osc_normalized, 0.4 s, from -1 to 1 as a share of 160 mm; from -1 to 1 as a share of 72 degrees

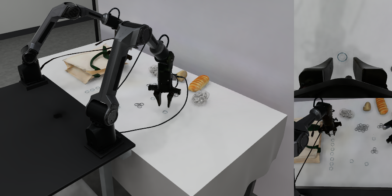R 373 -219 52, 0 -4 -100, -49 87 -3, 36. L 417 179 76, -9 1 -100, -37 93 5, 21. Camera -383 -967 727, 56 64 -52, 75 -66 0

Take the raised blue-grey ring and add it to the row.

[-0.009, 0.016, -0.043, 0.000, 0.000, 0.002, 0.25, 0.050, 0.015, -0.269, 0.011, -0.006, -0.022, 0.79]
